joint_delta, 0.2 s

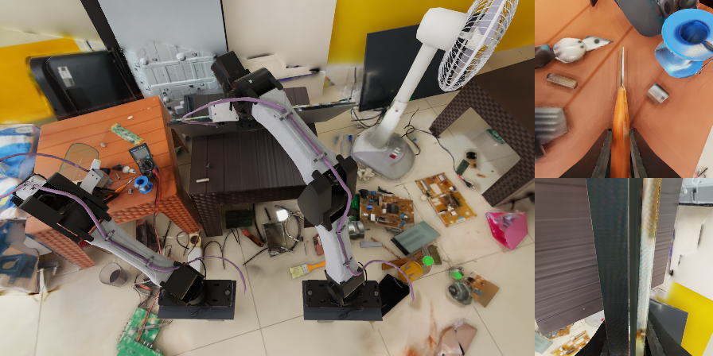R joints 37 117 130 -72 17 -65, 417 53 246, 57 6 -82, 81 11 57, 18. L joints 63 137 106 -71 46 104, 298 511 14, 57 -46 -68, -61 -79 3, 12. Camera -145 -20 828, 52 3 -85, 1 -100 -3

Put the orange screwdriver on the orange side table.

R501497496509501506488 L500499506506490496488
